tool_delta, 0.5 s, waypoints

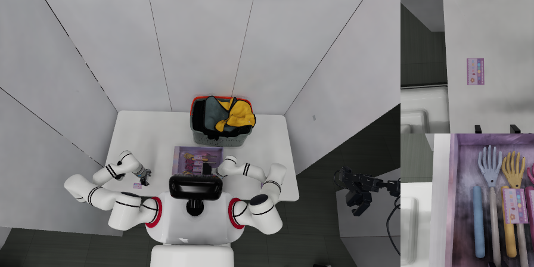R 69 1273 337, -24 97 0, 3 1 100, 8. L -293 1202 327, 5 100 0, 8 0 100, 42. Camera 1292, 0 89 46, 100 0 0

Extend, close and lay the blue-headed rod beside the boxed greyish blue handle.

R498500501500500500492 L569479536501506498501
